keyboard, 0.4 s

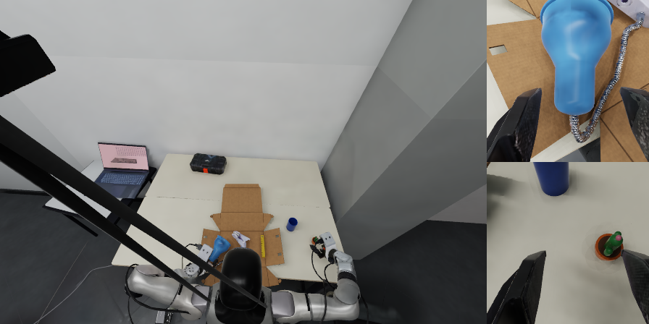R 366 937 336, -28 68 67, 93 2 37, 60. L -151 940 279, 36 70 62, 86 1 -51, 61. Camera 1034, 0 72 69, 100 0 0

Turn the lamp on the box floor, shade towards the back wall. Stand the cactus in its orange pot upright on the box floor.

R> d16 f3 s4 k1 e1 x1 L> d1 r1 w2
